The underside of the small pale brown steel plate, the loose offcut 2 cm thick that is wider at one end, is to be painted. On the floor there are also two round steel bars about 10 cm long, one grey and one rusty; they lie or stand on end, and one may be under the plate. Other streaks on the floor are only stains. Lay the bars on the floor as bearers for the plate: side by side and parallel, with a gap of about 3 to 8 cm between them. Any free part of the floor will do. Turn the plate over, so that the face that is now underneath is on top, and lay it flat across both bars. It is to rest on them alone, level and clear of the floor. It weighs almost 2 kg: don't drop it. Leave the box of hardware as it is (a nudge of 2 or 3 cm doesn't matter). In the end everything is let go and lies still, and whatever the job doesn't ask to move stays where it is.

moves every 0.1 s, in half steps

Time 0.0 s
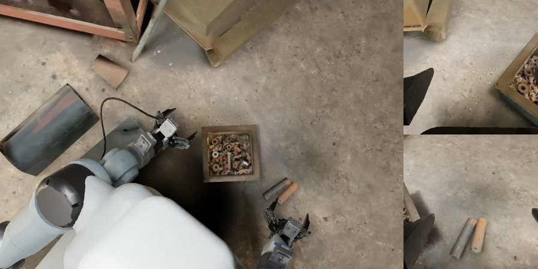C580 R570813248541558570586501449101e503736120 L488812315560558555568499427102e380737216

R498526507490506510481
R495550512484512521481
R495554522482514525467
R496556521481514524478e526560548
R496556524481516521468e535560552
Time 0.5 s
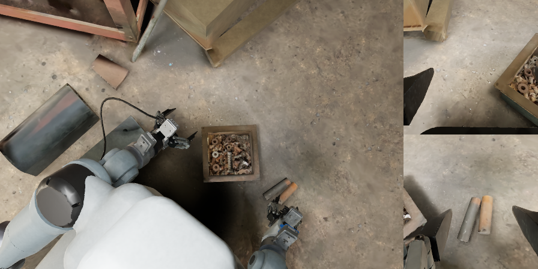C580 R569826250535576555579508439063e506746129 L488812315560558555568499427102e380737216

R495558522478514521478
R493558524479516522477
R498558523480516519487
R498560517476512517493e636534549
R495560519476514517500e604536567
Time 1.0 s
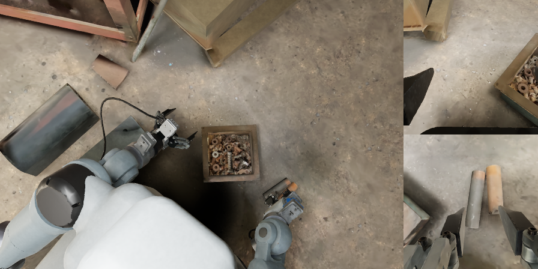C580 R566842254525591533566509426037e528758141 L488812315560558555568499427102e380737216

R504554517477514513500
R500546516482512512500
R497538513485510510500e527522552
R502522509493506504500
R501518507494506502500
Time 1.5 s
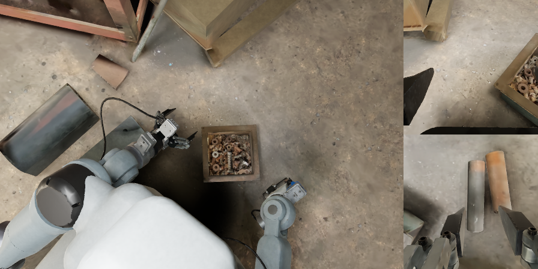C580 R565851257519596519559505419037e538763154 L488812315560558555568499427102e380737216

R498520504492506506500e532504526
R498520507492506506500e546500527
R510516502493504501500
R501516504494504502500
R498514504494504505500e533498522
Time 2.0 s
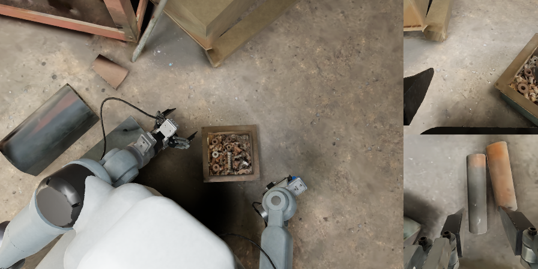C580 R564855258515598513554503416037e543765159 L488812315560558555568499427102e380737216

R499514506494504505500e545494523
R510510502494502499500
R503506500
Re515496503
Re514496501
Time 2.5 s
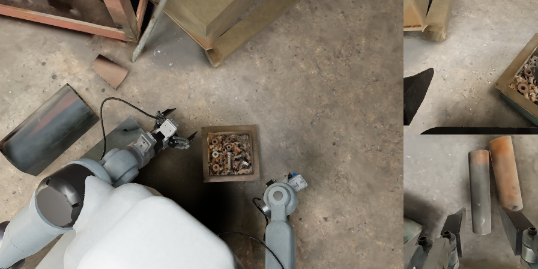C580 R564857259514599510553502415037e549764162 L488812315560558555568499427102e380737216

R504500499
hold
hold
hold
R500516503
R499528508
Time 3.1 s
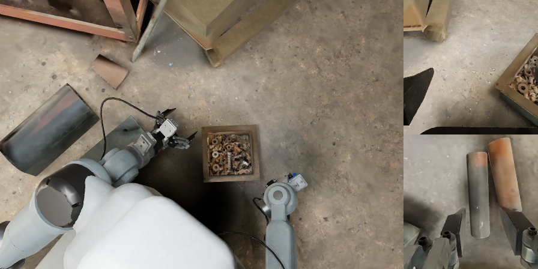C580 R565859259514598510553501415037e550764163 L488812315560558555568499427102e380737216

R498526507e534492516
R499520506e544488513
R510518502
R504518502
R503514500e526492510
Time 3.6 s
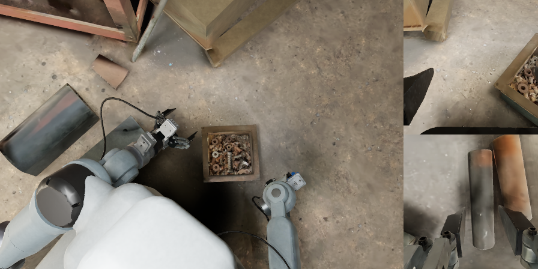C580 R564864260514599510553501415037e555762165 L488812315560558555568499427102e380737216

R501512504e530490512
R507514502
R503512500
R503508500
R501506504e522492511
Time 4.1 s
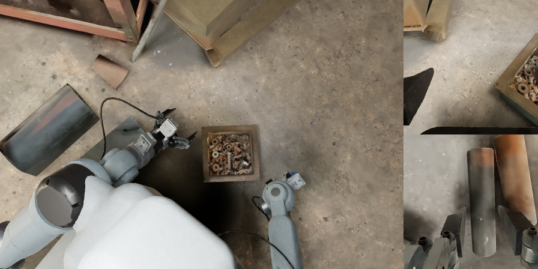C580 R565866260514599510553501415037e558761167 L488812315560558555568499427102e380737216

R501504504500500500462e520492509
R504502499499500498462
R501500502500500500474
R500498503500500500474
R500498503500500500474
R500500503
R501500502
R501498502
hold
R503470500
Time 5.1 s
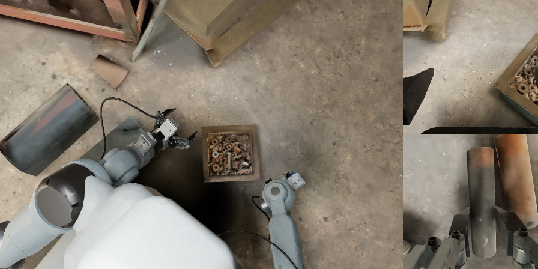C580 R565866259514599509553500415027e562760167 L488812315560558555568499427102e380737216

R504442499500498500490
R525426490504492499490
R541428477504488499490e560450456
R556454462502488499490e565442457
R559476465502488499490
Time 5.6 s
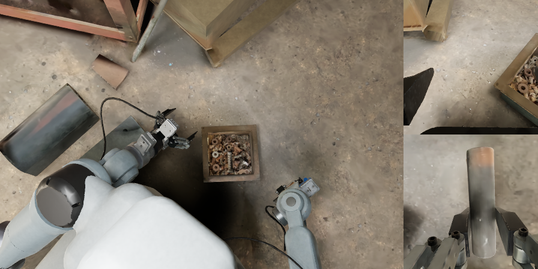C580 R573854253513599510559501419027e571751159 L488812315560558555568499427102e380737216

R555488460502488499490
R537494472502494499490
R537506472502494499490e538458487
R538518471503490500490e544452490
R555518460497492497490
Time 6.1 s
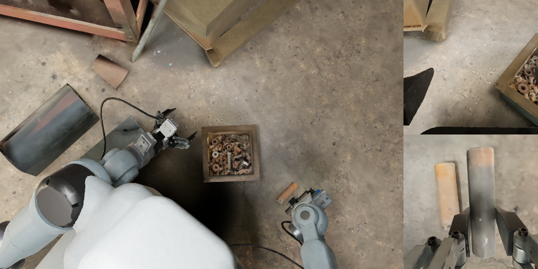C580 R584855244512599512565502424027e580741154 L488812315560558555568499427102e380737216

R537526475499496498490
R515532493
R508532494e513494513
R507524496500498500490e517490514
R512518498
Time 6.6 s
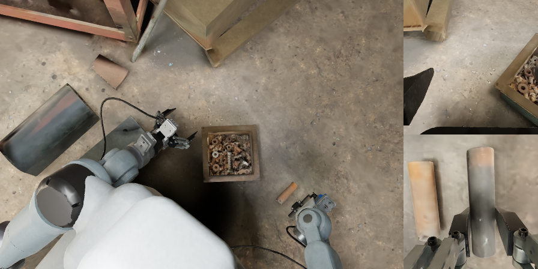C580 R587862242511599512567502426027e582739156 L488812315560558555568499427102e380737216

R513510497
R506508501
R499510506e510494512
R499512506e511494514
R504510502
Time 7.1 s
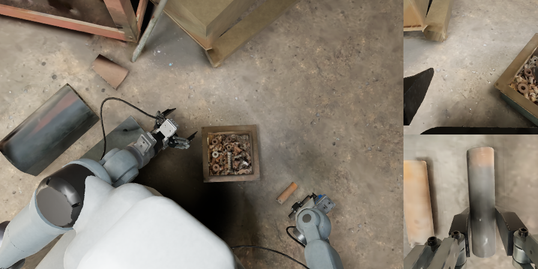C580 R587866241511599512567501426027e584739158 L488812315560558555568499427102e380737216

R507510502
R501506504
R499500506
R499498506
R501498504
R501498504
R501498504
R501498504
R501498504
R501498504502500499530
R501498504502500499530
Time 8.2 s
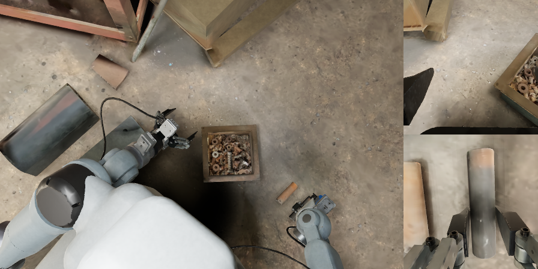C580 R588867241512599512567501426038e584739158 L488812315560558555568499427102e380737216

R498500504502500499526
R498500501500500500508
hold
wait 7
R496472495501498502500 L494500515509510511500
R492444491501496502500 L487498529518518522500
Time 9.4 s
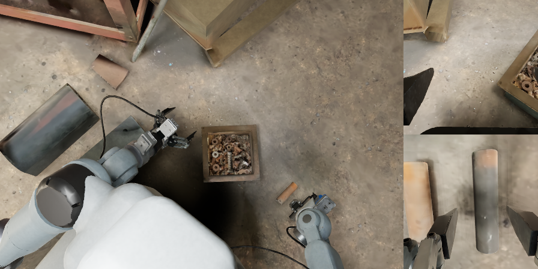C580 R587863241511598513568502426055e585737157 L487813317559559555565505424102e379737219

R493436488505488503506 L483496542522520526500
R488442492508480506506 L481496546522520526500
R487450485509472508512 L476494553521520529500e467496573
R486456483510466510509e530426473 L470498555518520532500
R484462477513466510513e528426474 L466498559515518531500
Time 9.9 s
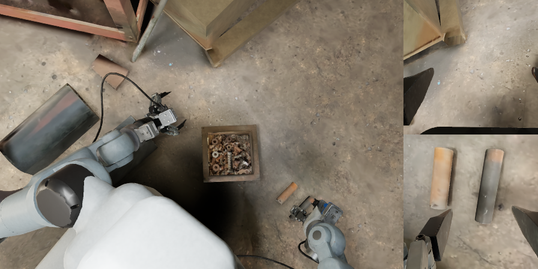C580 R584850239501597523582513444068e590722148 L480813328553565555545534417102e371736236

R485464476515466509509 L463498562514518533500
R479470471514468507513 L458502563512516534500
R477472472514468507509 L455506562511516535500
R484484480509480505505 L472504538506510521500
R485486479509482505509 L471506537506508521500
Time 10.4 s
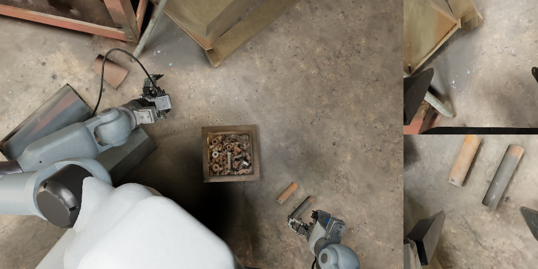C580 R580843234488593534592523469082e592709142 L471814341542573555523550417102e366732254

R475482476515474506508 L456514541504512530500
R486488473508482504506 L468508537503510523500
R483492473510482502509 L467510535502508522500e498490538
R477486475515474503508 L452520536501512530500e499484550
R483494470508482504506 L461512534502508522500
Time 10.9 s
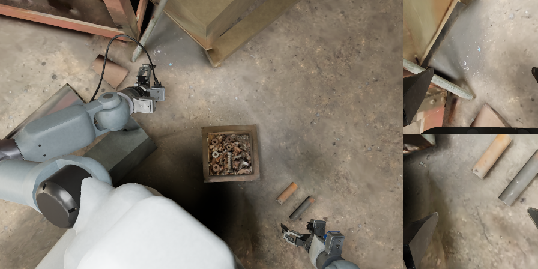C580 R574839229477588541595529492095e592703139 L461817350529579553503555417102e365727267

R486494473510482502506 L461516532501508523500
R476490471517476502505 L450526533497510531500
R485496469511484501500 L463516533501508523500
R480498470513484503500 L463522528499508524500e509496536
R474492472520476502500 L449534526495510532500e514496545
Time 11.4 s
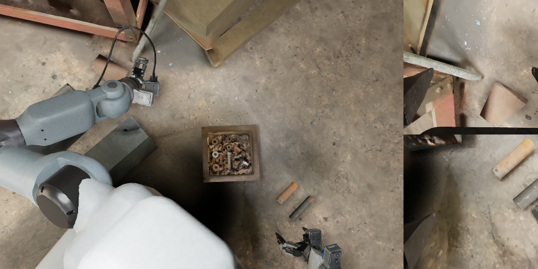C580 R569836225467581549595530514100e592699137 L450822357514585550483552416102e366723279

R483500467511482501500 L460520527498506523500
R485500469511484501500 L461524524495506522500
R476496471520478499500 L450538521491510530500
R482502468513484500500 L461526524496506524500e516514520
R482502468513484500500 L461532519493506524500e520524515
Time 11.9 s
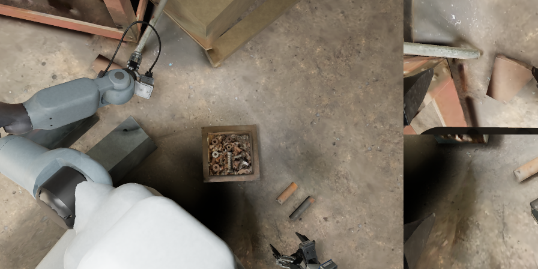C580 R564835220459573554591526534100e591699137 L440829363498589546467542416102e370723288

R476498471520478499500 L456544515490508529500
R480502472513486500500 L463530518495504522500
R480504472516486500500 L465534514492504522500
R473500470523480499500 L456546513487508531500e535540515
R480508470513486500500 L468536511492506522500e528542500
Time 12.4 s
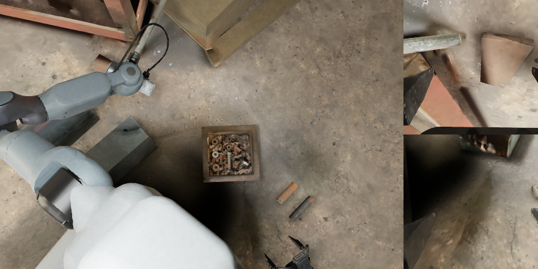C580 R557834214450563559584518552100e591701137 L430838366480590539453526416102e377729294

R484508474513488500500 L476538502491502518500
R479502478519486498500 L468538503488504523500
R480508472517488499500 L471538506488504520500
R489506480508492501500 L482522507495502512500e524534491
R493508485506494498500 L486520501496500511500e521536485
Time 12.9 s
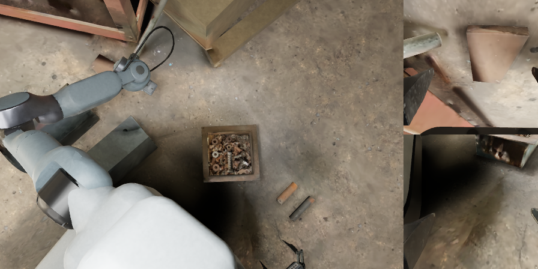C580 R553835211445556562579510561100e590705137 L425845367468588534447513416102e383736295

R491504486509494498500 L486524496492500509500
R490504488508494501500 L484522500493502511500
R493504488507494499500 L487516503495500509500
R495504491506496498500 L493516498495500507500e519522495
R495502491506498501500 L491514502496502508500e516520492
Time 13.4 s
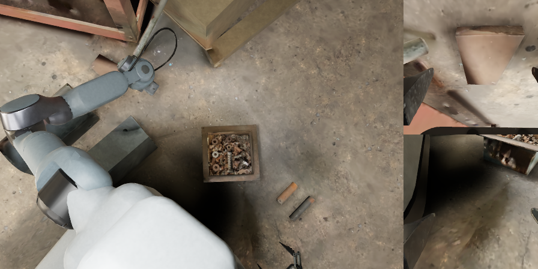C580 R551835209442552562575505566100e585710133 L422850367461587530445504416102e388741295

R497502490506496501500 L490514498495500507500
R501502492506498498500 L489514499495500507500
R505502493 L493510501
R503500495e472514484 L497506500
R502500496e484508490
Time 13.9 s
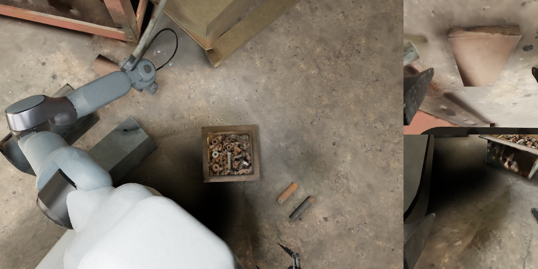C580 R550835208441550563574502567100e574716125 L420852367458586528445500416102e390743295

hold
R499502496
R499502496
hold
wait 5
L477512513
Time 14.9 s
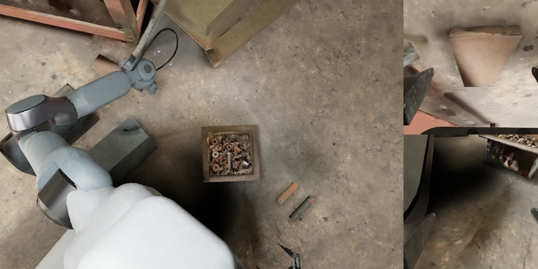C580 R550835208441550563574502567100e573716124 L420853367458586528445500417102e390744295

L453524528501502502500
L453518525
L456520518
L461522522
L458520521500500500500
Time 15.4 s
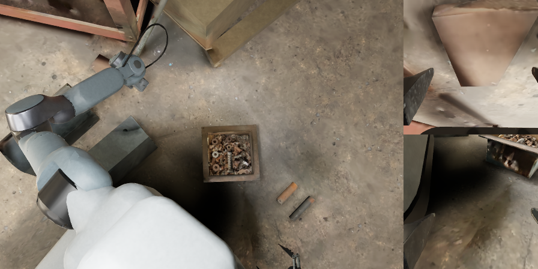C580 R550835208441550563574502567100e573716124 L410858373458586528444500417102e391744295

L477512513
L485514510
L489518509
L491520508
L492516506
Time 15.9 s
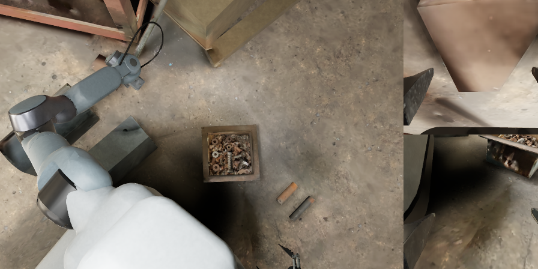C580 R550835208441550563574502567100e573716124 L407863375458586528444500417102e392745295

L494514505
L494512505
L495508504
L495508504
L497510505
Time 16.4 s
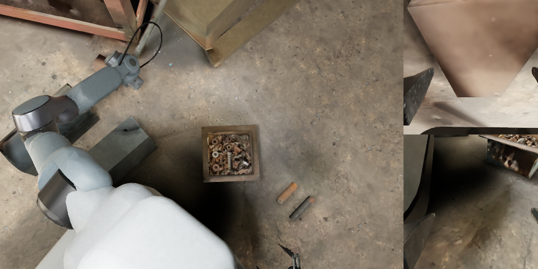C580 R550835208441550563574502567100e573716124 L406865375458586528444500417102e394746295

L497508503500500500460
L497502503500500500460
L500500503500500500460
L499500498500500500460
L499500498501500502460
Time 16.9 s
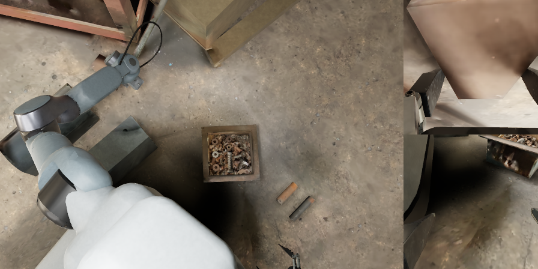C580 R550835208441550563574502567100e573716124 L405866376458586529444500417078e394746295

L497500500501500502460
hold
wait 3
L502478499
L503454497
L513426500499500496490
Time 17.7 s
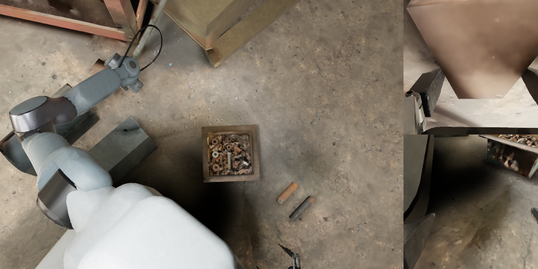C580 R550835208441550563574502567100e573716124 L405863371457587525444496417078e391744295

L525404521502502493490
L544392519500502490490
L559394506494502487490
L576400495490502482490
L583402494491502479490
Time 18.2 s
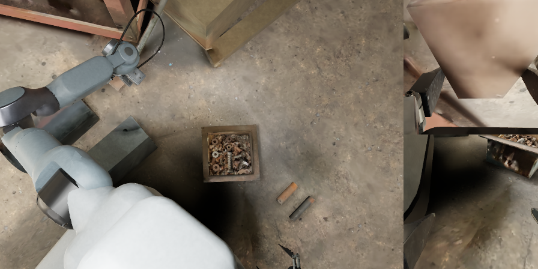C580 R550835208441550563574502567100e573716124 L416843366466593516444494418078e382734297

L577418494493504482490
L569434495494504487490e492466525
L565444491494502487490e496466527
L542456504499502493490
L547460503501502492490
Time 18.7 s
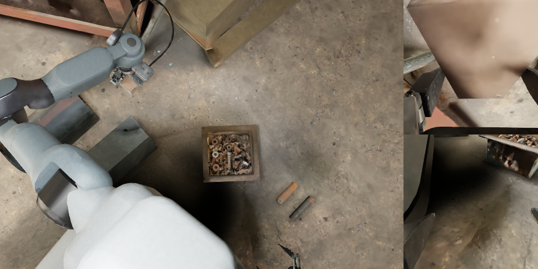C580 R550835208441550563574502567100e573716124 L430833360476597509442493419078e381728301

L555460491495500488490
L570454481493502485490e503476523
L554462503500502490490e502470527
L548464502501502492490
L554466487495502488490
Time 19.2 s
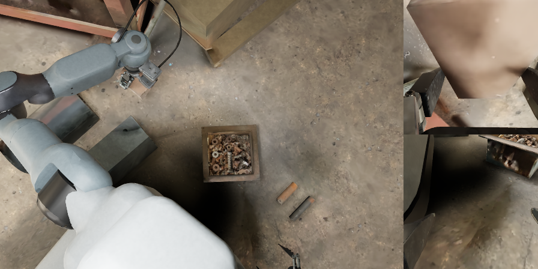C580 R550835208441550563574502567100e573716124 L440828352483599501441491420078e381725304

L570464471493502485490
L553468493498502488490e505480519
L553470493498502488490e505476522
L554470484495502488490
L570470469493502485490
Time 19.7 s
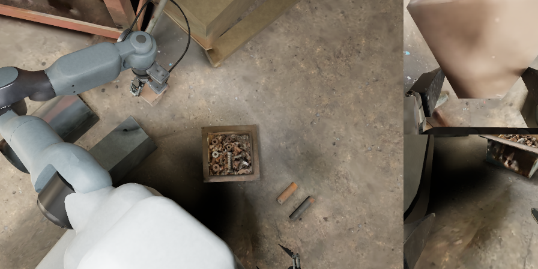C580 R550835208441550563574502567100e573716124 L452824344491599494439490421078e382723307

L554474481495502488490
L553472485497502487490e505484516
L559470480496500485490e505482519
L567470466493502485490
L549478478497502490490
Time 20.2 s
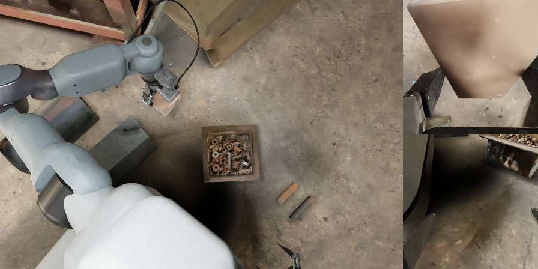C580 R550835208441550563574502567100e573716124 L463822335500599486438489422078e383723308

L549478475497502490490
L557476466494502487490e506494511
L572474452490504482490e509496511
L548478474495504488490
L545480479497502490490
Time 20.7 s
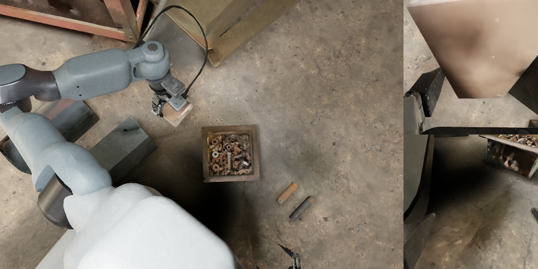C580 R550835208441550563574502568100e573716124 L472820325507598480437489423078e385723309

L557478466494500487490
L572476446490502482490
L552478465494502487490e505498506
L546480470496502485490e504494507
L552480465496502485490
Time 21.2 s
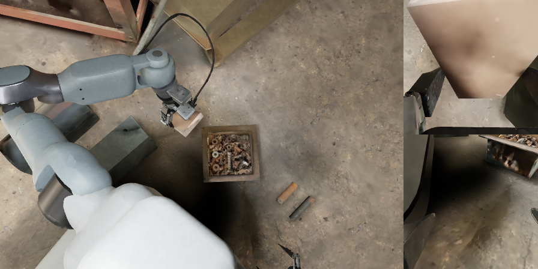C580 R550835208441550563574502568100e573716124 L482819315515595474436490424078e386725309

L562478444490502482490
L549478455491502486490
L545478460494504487490
L552480460495502484490
L564478440490502482490
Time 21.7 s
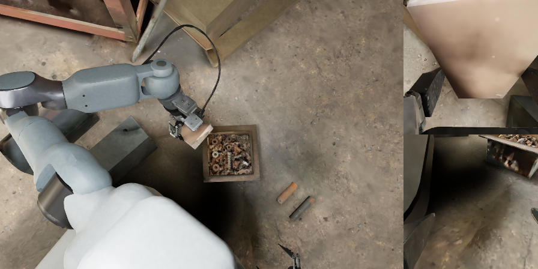C580 R550835208441550563574502568100e573716124 L490819305522592468435490425078e387729307

L547478456491504486490
L545478460494502487490
L552482453493500485490
L561478432489502480490
L546476452492504484490
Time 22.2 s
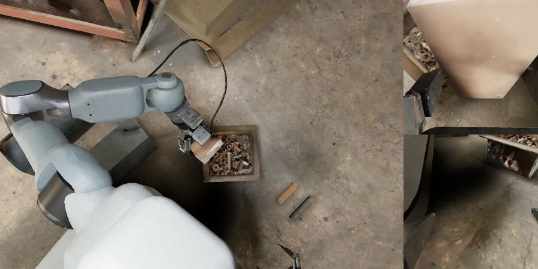C580 R550835208441550563574502568100e573716124 L500819291531587461433490426078e389735303

L541480456493504485490
L551482448492502484490
L558480429489502480490
L541478449491502486490
L539478450491504486490
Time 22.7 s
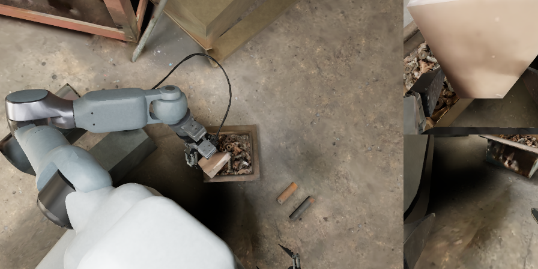C580 R550835208441550563574502568100e573716124 L507819279537581455432491427078e390740299

L550480444490502482490
L556482426489502480490
L538484448491502486490
L538484451493502485490
L547486446490502482490
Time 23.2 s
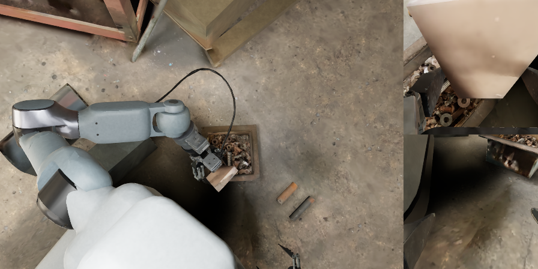C580 R550835208441550563574502568100e573716124 L514821267545575451431493428078e392745294

L551486427488502479490
L537484447491502486490
L536488452491502486490
L545492448490502482490
L550492428488502479490
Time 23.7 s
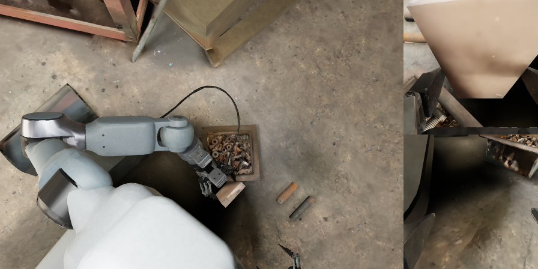C580 R550835208441550563574502568100e573716124 L521824253551566445430495429078e395751288

L535486448491502486490
L534492454491500486490
L545498450490500482490
L545500435489500480490
L540508431489502483490
